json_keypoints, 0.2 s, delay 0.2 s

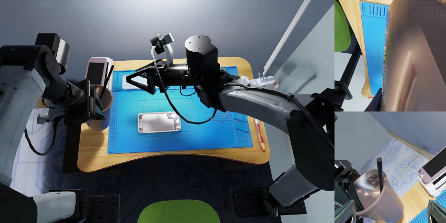R 325 95 461, 15 97 -20, 69 -25 -67, 69. L 229 192 429, -5 -41 -91, 99 11 -11, 13. Camera -1 36 1003, 37 -3 -93, -5 -100 1
{"right": {"points": [306.8, -20.6, 485.2, 294.2, 106.6, 490.9, 355.9, 84.3, 430.9]}, "left": {"points": [235.4, 241.2, 537.9, 245.0, 194.1, 426.8, 212.7, 190.5, 430.3]}}

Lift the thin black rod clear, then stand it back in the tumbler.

{"right": {"points": [307.6, -17.6, 487.6, 294.4, 109.4, 494.5, 356.6, 88.4, 435.5]}, "left": {"points": [235.4, 241.2, 537.9, 238.7, 193.4, 427.5, 219.0, 191.2, 429.6]}}
